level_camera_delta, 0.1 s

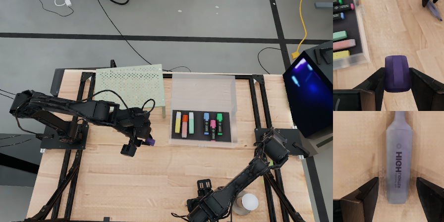R 157 1015 13, -2 100 1, -12 -1 99, 41. L -78 835 240, 59 78 -20, -30 -2 -95, 26. Camera 1032, -1 91 40, 100 1 0

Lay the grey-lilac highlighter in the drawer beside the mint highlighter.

R501504500500500500459 L500500500500500500474
